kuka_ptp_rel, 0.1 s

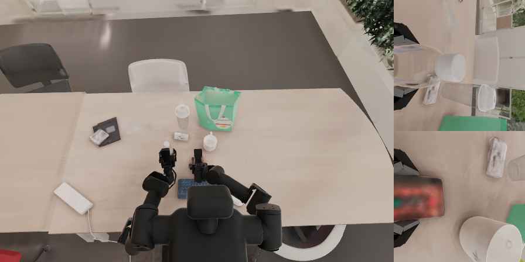R joints -30 -13 59 -88 -78 30 -68, 450 23 20, 57 2 -82, 4 -100 0, 71. L joints 4 21 -15 -119 32 36 36, 495 206 127, 90 10 -43, 11 -99 1, 58. Camera -124 45 1414, 51 -1 -86, 0 -100 1

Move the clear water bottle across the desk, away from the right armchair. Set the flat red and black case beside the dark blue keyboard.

R: PTP_REL {A1 0.02, A2 0.04, A3 0.05, A4 0.09, A5 0.05, A6 -0.21, A7 -0.09}
R: GRIP(96.4)
L: PTP_REL {A1 0.04, A2 -0.03, A3 0.01, A4 0.05, A5 0.00, A6 -0.33, A7 -0.11}
L: GRIP(82.4)
